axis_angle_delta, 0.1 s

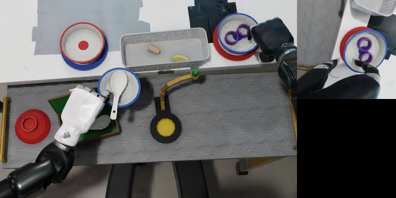R 580 -278 89, 17 7 -98, 93 33 19, 35, tips -3 89 169, -4 146 178, -13 98 123, -34 102 116, -48 104 110. L 437 117 102, 49 -38 -78, 61 -49 63, 3, tips 4 130 128, 0 162 136, 10 127 91, 27 127 89, 49 130 87. Camera 172 20 1004, 28 -1 -96, -4 -100 0

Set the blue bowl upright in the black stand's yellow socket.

right gripper: 3.2; thumb: 0.0 0.0 0.0; index: 0.0 0.0 0.0
left position: -3.2 -4.0 -2.2; rotation: 0.31 0.92 -0.25 2.1; gripper: 0.0; thumb: 0.0 -0.1 0.0
